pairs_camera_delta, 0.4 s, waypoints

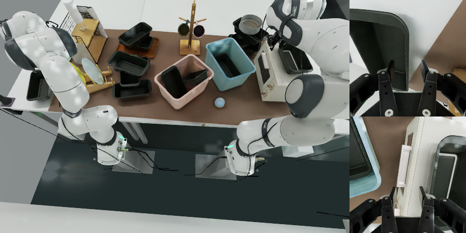R 558 -381 890, 19 36 91, 97 -19 -13, 44. L -846 -297 1076, -20 73 65, 93 -7 36, 49. Camera 951, 1 -42 -91

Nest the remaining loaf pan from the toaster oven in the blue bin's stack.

R: position x=+37 y=+8 z=-9 rotation rx=-0.8 ry=+5.4 rz=+1.8 grip=+1 | L: position x=-1 y=-2 z=+0 rotation rx=+0.1 ry=-0.1 rz=+0.1
